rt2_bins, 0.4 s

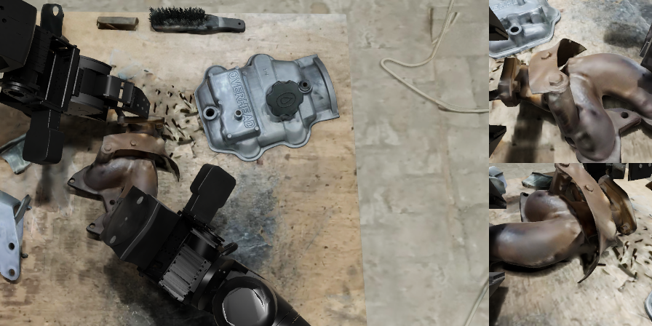R 304 208 67, 28 60 -75, -16 -74 -66, 63. L 464 270 82, 9 -47 -88, -10 87 -48, 87. Camera 183 -5 972, 27 7 -96, 26 -97 0

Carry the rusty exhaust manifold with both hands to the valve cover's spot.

0 134 142 110 128 128 128 103 130 116 106 128 128 128 45
